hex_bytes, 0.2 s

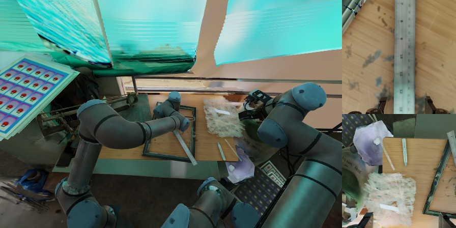R 382 540 445, 1 88 47, -100 1 -1, 87. L 34 929 673, -1 100 -1, -90 -1 -44, 55. Camera 959, 2 76 65, 100 -2 0

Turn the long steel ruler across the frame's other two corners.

8008008008008008000078098C46418008008005FA
